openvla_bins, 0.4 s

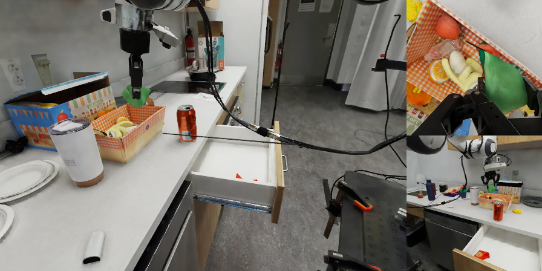R -197 -126 597, -16 84 52, 30 54 -79, 47. Camera 546, -4 -88 -46

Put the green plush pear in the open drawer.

175 131 128 126 141 131 21
